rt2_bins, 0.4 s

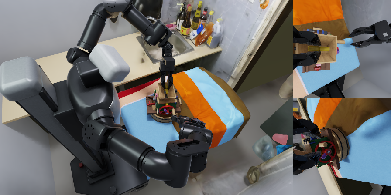R 405 -143 193, 4 73 -68, -90 32 29, 39. L 415 25 267, -17 -47 -87, -94 34 -1, 15. Camera 32 -555 1146, 23 53 -82, 92 -40 0

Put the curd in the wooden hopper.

0 128 128 128 128 128 128 145 128 128 123 128 128 128 222
